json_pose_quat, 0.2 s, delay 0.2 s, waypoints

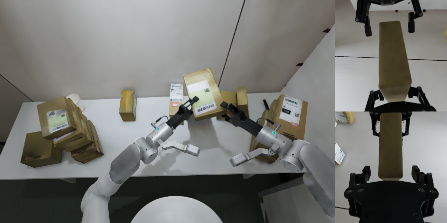R 452 -173 434, 66 75 -8, -5 15 99, 70. L 492 -71 419, 67 -73 15, 5 -15 -99, 39. Camera 105 -3 1030, 50 5 -87, 2 -100 -4
{"right": {"position": [0.452, -0.173, 0.434], "rotation": [0.285, 0.211, 0.703, 0.616], "gripper": 0.070}, "left": {"position": [0.492, -0.071, 0.419], "rotation": [0.252, -0.257, 0.599, -0.715], "gripper": 0.039}}

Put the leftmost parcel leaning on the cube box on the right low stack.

{"right": {"position": [0.459, -0.165, 0.434], "rotation": [0.281, 0.210, 0.705, 0.616]}, "left": {"position": [0.493, -0.072, 0.419], "rotation": [0.251, -0.256, 0.600, -0.715], "gripper": 0.000}}
